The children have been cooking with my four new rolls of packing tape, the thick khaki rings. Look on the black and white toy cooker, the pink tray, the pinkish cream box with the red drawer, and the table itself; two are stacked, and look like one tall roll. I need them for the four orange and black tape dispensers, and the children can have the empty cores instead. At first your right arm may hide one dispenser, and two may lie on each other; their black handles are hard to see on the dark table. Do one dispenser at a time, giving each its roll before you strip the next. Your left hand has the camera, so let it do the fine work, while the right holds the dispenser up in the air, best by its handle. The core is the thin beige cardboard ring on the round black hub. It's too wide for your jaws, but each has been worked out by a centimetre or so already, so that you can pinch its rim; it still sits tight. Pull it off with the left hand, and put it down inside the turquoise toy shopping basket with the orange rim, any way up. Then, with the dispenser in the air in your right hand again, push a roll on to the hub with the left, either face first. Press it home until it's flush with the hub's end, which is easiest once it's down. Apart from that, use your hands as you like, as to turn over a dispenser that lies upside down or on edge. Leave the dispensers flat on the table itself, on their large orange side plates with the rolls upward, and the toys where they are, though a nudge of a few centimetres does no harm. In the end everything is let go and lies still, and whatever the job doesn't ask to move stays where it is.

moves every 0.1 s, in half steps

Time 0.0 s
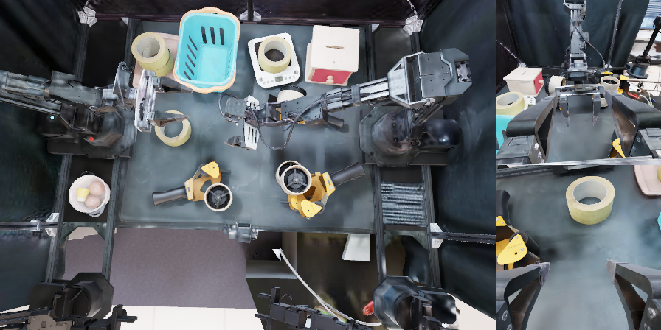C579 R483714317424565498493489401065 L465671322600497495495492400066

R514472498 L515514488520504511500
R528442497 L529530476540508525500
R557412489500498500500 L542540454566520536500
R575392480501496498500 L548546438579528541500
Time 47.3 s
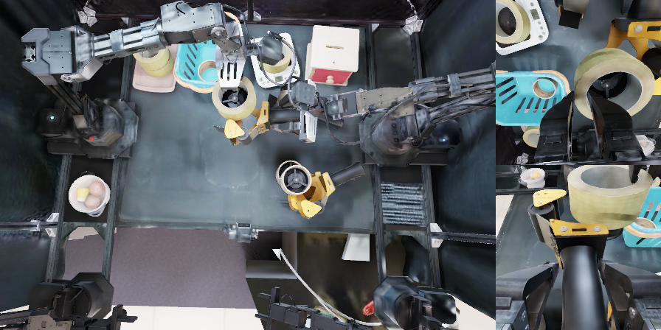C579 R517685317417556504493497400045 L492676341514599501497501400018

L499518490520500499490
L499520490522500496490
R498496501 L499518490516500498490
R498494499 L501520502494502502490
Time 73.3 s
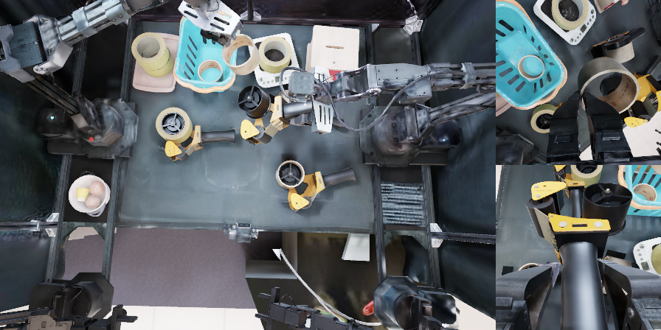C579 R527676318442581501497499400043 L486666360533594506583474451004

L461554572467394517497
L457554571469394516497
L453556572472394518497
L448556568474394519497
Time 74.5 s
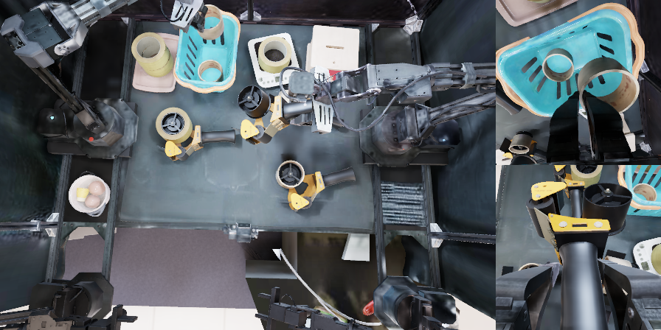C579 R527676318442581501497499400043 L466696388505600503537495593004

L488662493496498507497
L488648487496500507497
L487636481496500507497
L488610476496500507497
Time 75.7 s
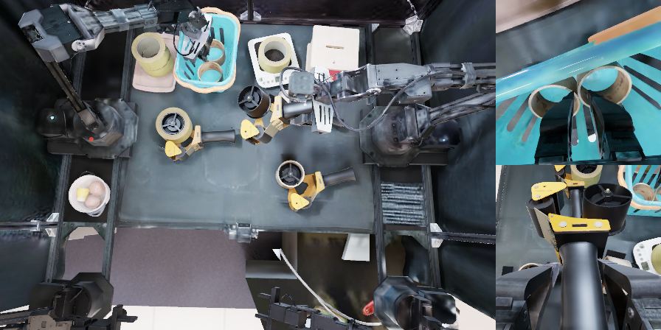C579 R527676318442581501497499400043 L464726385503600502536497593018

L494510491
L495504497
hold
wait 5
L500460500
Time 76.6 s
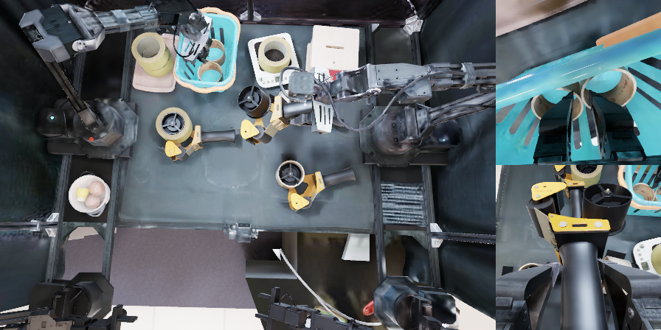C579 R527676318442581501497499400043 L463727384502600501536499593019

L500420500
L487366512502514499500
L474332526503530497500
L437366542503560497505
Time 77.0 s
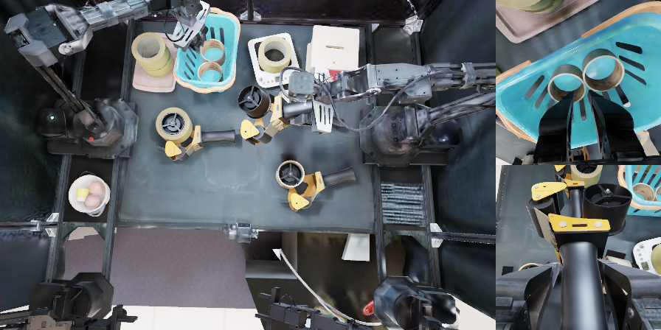C579 R527676318442581501497499400043 L460708384499600499551501586020

L403414557505582497505
L384452556503592497506
L378468547502596499500
L378476532502596499506
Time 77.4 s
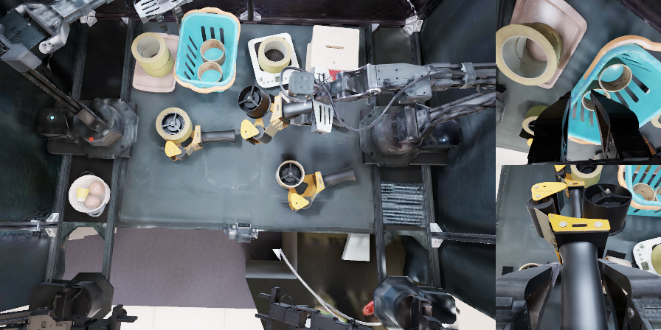C579 R527676318442581501497499400043 L441700393500600500591500541027

L378480522502598499505
L379484513502598499506
L384486508502596499500
L392496500502590499506
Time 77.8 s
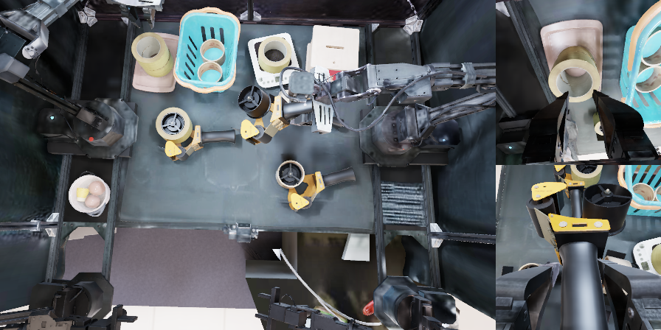C579 R527676318442581501497499400043 L420699395500600499598500478034

L399504494502586499500
L435526497502552499500
L471544501503522497500
L493536504
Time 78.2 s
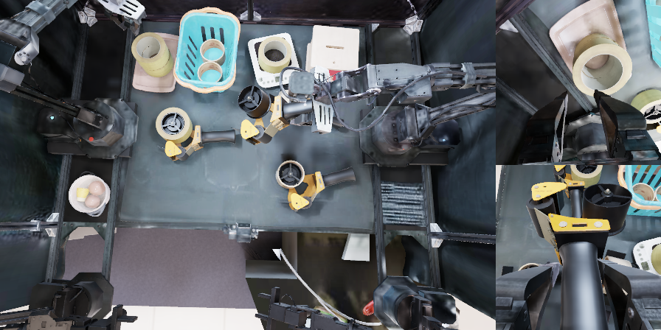C579 R527676318442581501497499400043 L410704394500600499586500450037

L499516504
L499504504
L499500504
L500500506
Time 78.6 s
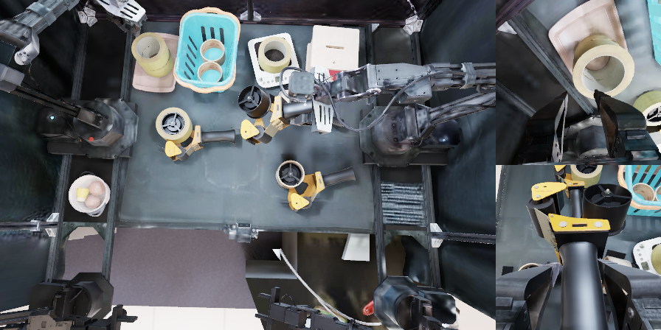C579 R527676318442581501497499400043 L410705394500600499586500449037

L499500504
L499498504
hold
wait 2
L502522506500498500500
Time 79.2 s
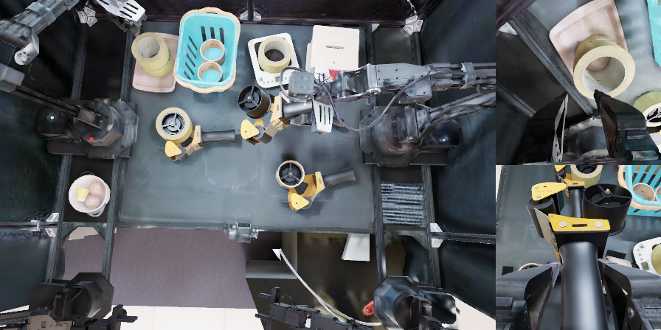C579 R527676318442581501497499400043 L410705394500600500586499449037

L499542511501496502500
L500554508
L499556504
L498548501
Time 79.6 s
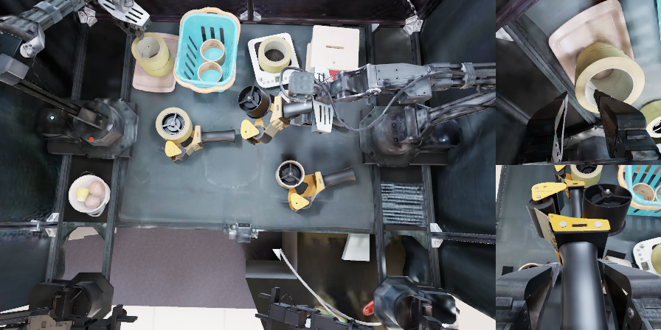C579 R527676318442581501497499400043 L410713396500600500586500450037

L499544496
L497528497
L497514497
L497506497
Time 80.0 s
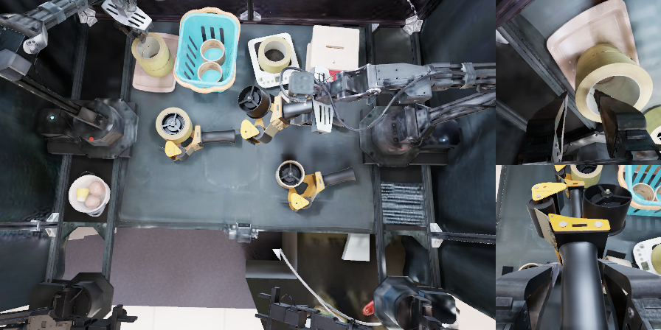C579 R527676318442581501497499400043 L410717396500600500587500450037

L497504497
L497504497
L497504497
L499502496
hold
L499500498500498500463
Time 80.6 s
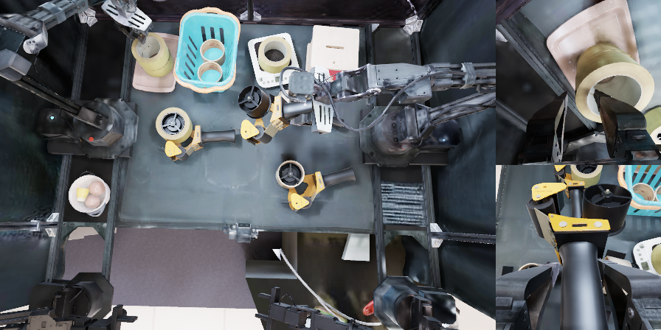C579 R527676318442581501497499400043 L410718396500600500587500451030

L499500498500500500463
L500500500502500499476
L500498500502500499483
L500500500502500499483
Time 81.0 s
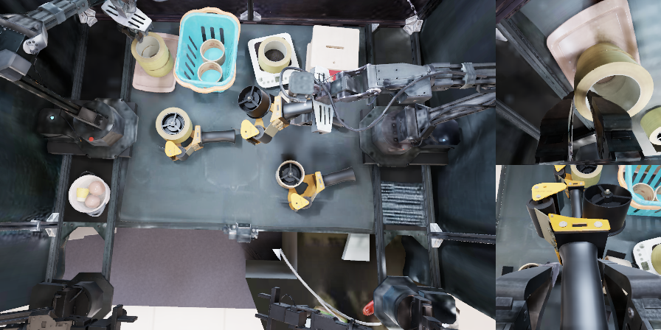C579 R527676318442581501497499400043 L410718396500600500587500451017

L500500500500500500483
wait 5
R484510508501504510490 L500466500
R469522515503508520490 L501430502
R458532515504510530490 L523382508501506498490
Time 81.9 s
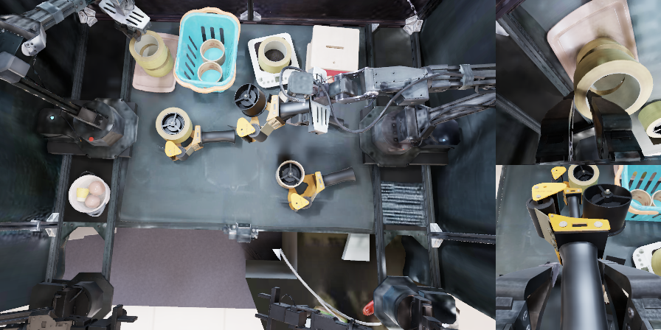C579 R524678319435576503494499400043 L409712395499600498587500451016

R456536512503508534490 L545352513502512493490
R460538498501502535490 L594366510501524487490
R465534486499496535490 L634390506500538484490
R477530477499492527490 L659414491498546484490
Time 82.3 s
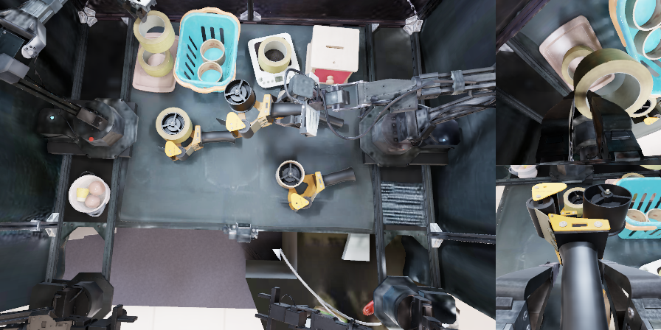C579 R518683320421561506491497400043 L424693397504600496580494440016

R485524475499490521490 L664424479495550483490
R492514479499492511490 L661426461493550483490
R496510486 L656428450493550483490
R500508492 L652430433493552483490
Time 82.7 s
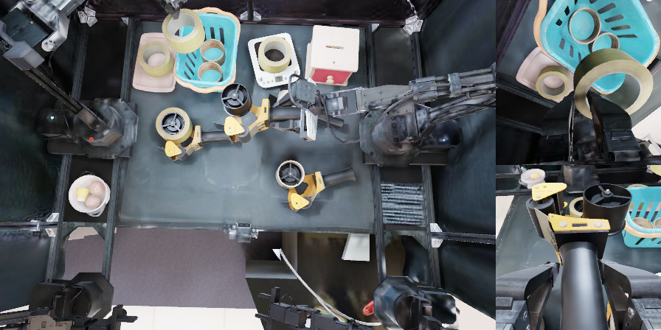C579 R517685318417555503494496400043 L451682390511599489560485421016

R498508492 L648430419493552483490
R498508492 L638430403492554484490
R498508492 L628432391492556484490
R498502494 L616434376492558484490
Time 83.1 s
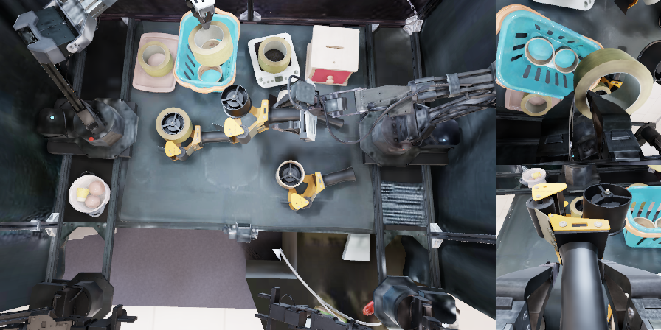C579 R517685318417555502495496400043 L474673374513597480532476408016

R501504498 L608436368492560484490
L590440364492558484490
L575444368492554486490
L550472406495538489490
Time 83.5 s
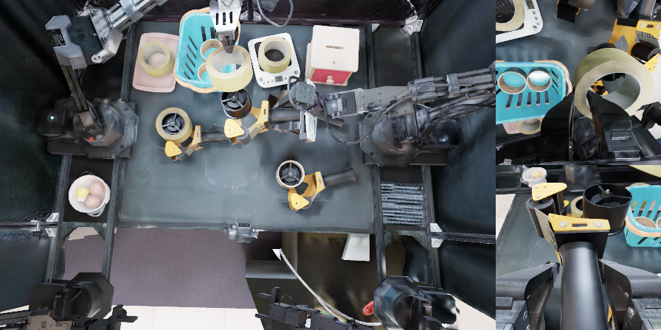C579 R517686317417556502495496400043 L489666353511595471502470405016

L528496441496524491490
L512500476498512492490
L504496491498506494490
L500490492499504496490
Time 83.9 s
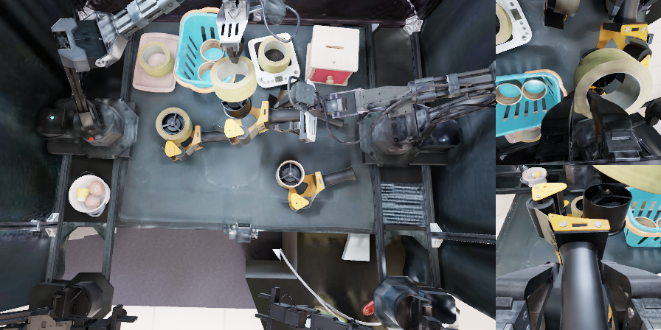C579 R517686317417556502495496400043 L492667349511594469496469405016

L500488492
L500490492
L498490494
L498490492
L498490494
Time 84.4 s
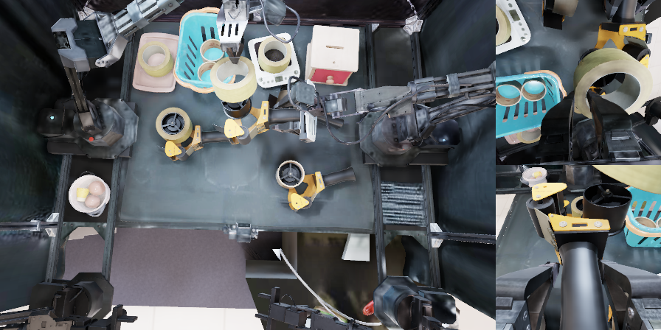C579 R517686317417556502495496400043 L492667348511594468495469405016

L499490496
L499490496
L499490498
L499492498
L499494498
L499494498
hold
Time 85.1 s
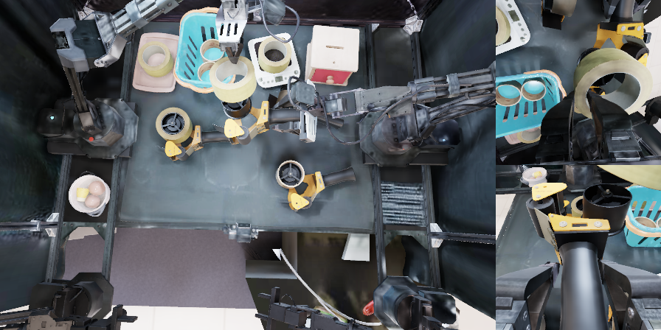C579 R517686317417556502495496400043 L492666348512594468494469405016

hold
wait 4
L499520496499504502490
L495540497496508507490
L498550494496506507490
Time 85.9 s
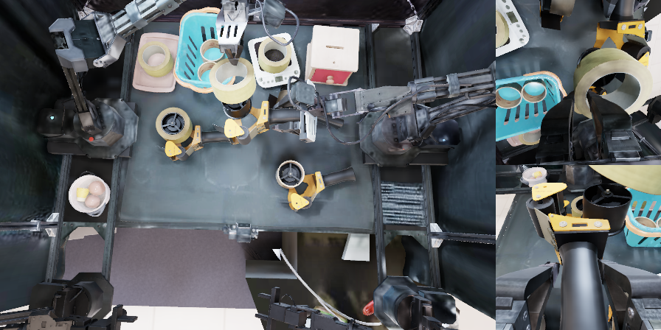C579 R517686317417556502495496400043 L492669348511594467491468406016

L501548496496502507490
L501536489
L497528482
L495518474
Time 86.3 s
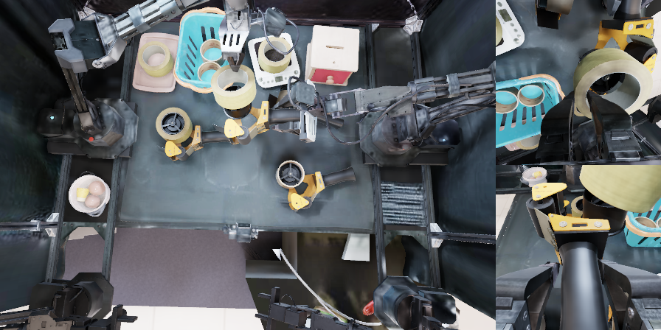C579 R517686317417556502495496400043 L492674346509594466491467406016

L495512472
L494508479513496503490
L495508483528494503490
L496506485535494501490
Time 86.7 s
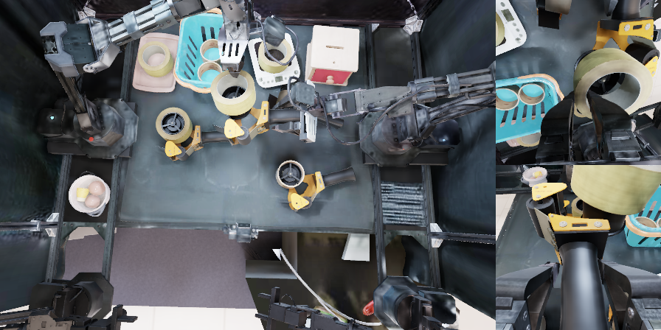C579 R517686317417556502495496400043 L492673343510597476492477403016

L496508485538494502490
L497514490533494501490
L498518494528494503490
L499518498516494504490
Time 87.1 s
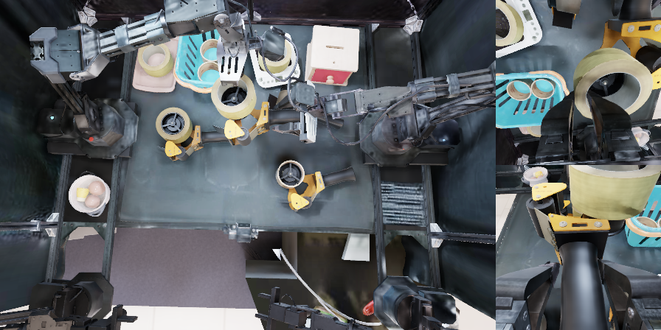C579 R517686317417556501495496400043 L492673341512599494494495400016

L498516501507496504490
L496516501
L497514503
L498512501
